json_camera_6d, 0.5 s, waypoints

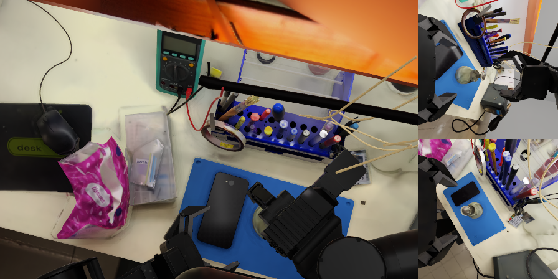R 122 139 887, 0 16 99, 69 71 -12, 107. L 33 171 958, 84 -38 40, 46 87 -14, 104. Camera 1051, 0 -15 -99
{"right": {"position": [0.122, 0.139, 0.887], "rotation": [0.720, -0.686, 0.105, 0.694, 0.710, -0.116], "gripper": 0.107}, "left": {"position": [0.033, 0.171, 0.958], "rotation": [0.293, -0.303, -0.907, 0.463, 0.875, -0.143], "gripper": 0.104}}

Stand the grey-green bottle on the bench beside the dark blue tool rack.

{"right": {"position": [0.122, 0.139, 0.887], "rotation": [0.717, -0.689, 0.106, 0.697, 0.708, -0.115], "gripper": 0.106}, "left": {"position": [-0.047, 0.154, 0.915], "rotation": [0.324, -0.345, -0.881, 0.525, 0.840, -0.136], "gripper": 0.104}}
